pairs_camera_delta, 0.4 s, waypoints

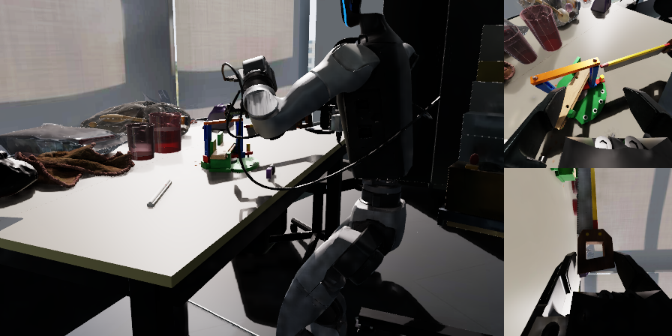R 167 -144 1399, -99 -2 13, -1 -97 -23, 52. L -18 -123 1187, -23 36 90, 96 -8 28, 81. Camera 312, 0 -97 -26

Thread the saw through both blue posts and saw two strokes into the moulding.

R: position x=-2 y=-4 z=-3 rotation rx=+0.8 ry=-0.7 rz=+0.4 grip=-40 | L: position x=+0 y=+0 z=+0
